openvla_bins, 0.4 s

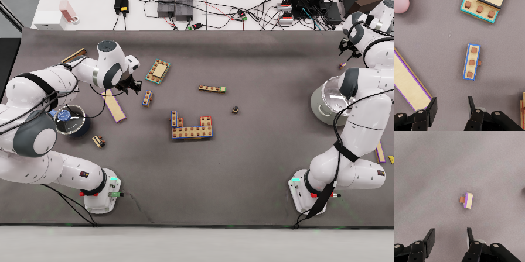R 848 -429 1312, 3 34 94, 77 59 -24, 50. L -336 -201 1187, 0 34 94, 100 2 -1, 49. Camera 1214, -1 -34 -94

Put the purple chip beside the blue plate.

142 131 142 127 130 138 140 128 128 128 128 128 128 139
